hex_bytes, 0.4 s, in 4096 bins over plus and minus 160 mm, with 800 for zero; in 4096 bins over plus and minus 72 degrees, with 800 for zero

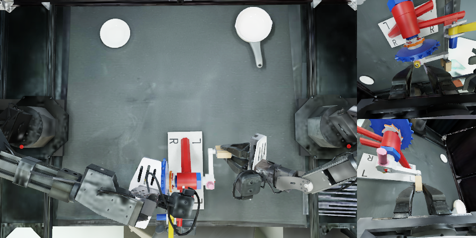R 118 690 -48, -77 58 27, -1 -43 90, 16. L -91 660 -124, -1 100 1, -23 1 -97, 28. Camera 832, -1 100 6, 100 1 0

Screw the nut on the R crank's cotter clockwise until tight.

800800800800800800C288027FC7FF8008008008A7
